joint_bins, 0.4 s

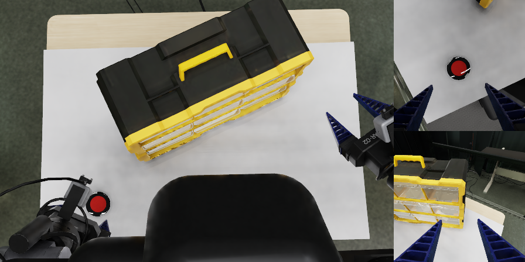R joints 50 -79 -9 -134 -28 -7 -63, 306 -273 315, 77 49 -41, 54 -84 0, 62. L joints 45 21 -5 -132 24 58 114, 122 256 85, 34 -15 -93, -41 -91 0, 91. Camera 121 6 1208, 16 0 -99, -3 -100 0

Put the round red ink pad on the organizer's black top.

128 128 128 128 128 128 128 153 119 130 129 134 128 138 126 225
